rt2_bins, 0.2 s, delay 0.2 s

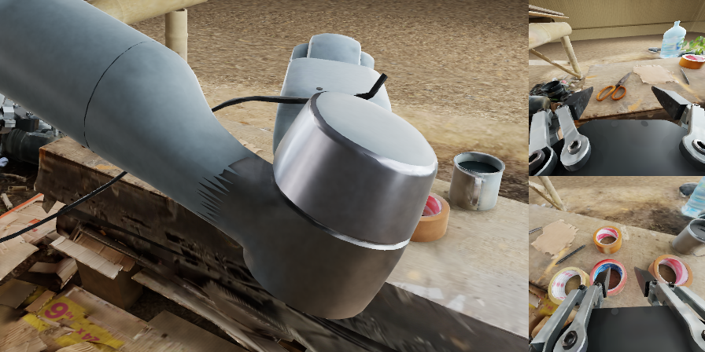R 525 -310 123, 64 24 -73, 34 -94 0, 45. L 423 220 113, 95 -13 -28, -15 -99 -3, 101. Camera -258 -671 561, 74 47 -48, 54 -84 0

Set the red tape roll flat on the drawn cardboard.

0 131 130 123 127 133 128 145 128 128 128 128 128 128 0
